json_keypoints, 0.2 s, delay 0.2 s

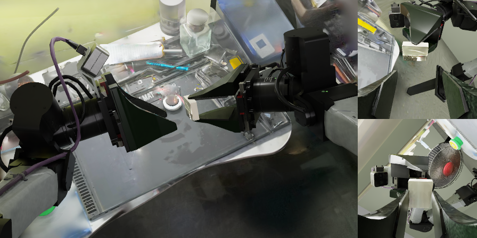R 344 -32 167, 23 90 -38, -71 -11 -69, 33. L 325 31 177, 24 -97 -2, -65 -18 74, 69. Camera 53 35 806, 39 -4 -92, -11 -99 0
{"right": {"points": [315.8, -139.7, 211.7, 362.7, -29.2, 185.1, 324.6, -34.9, 148.1]}, "left": {"points": [295.9, 147.7, 179.8, 296.4, 23.4, 210.3, 353.7, 39.2, 144.2]}}

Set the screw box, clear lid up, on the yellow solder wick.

{"right": {"points": [314.1, -140.9, 213.5, 356.8, -30.3, 184.9, 326.1, -34.6, 154.9]}, "left": {"points": [298.8, 147.5, 178.1, 300.9, 23.5, 209.6, 360.0, 40.1, 145.0]}}
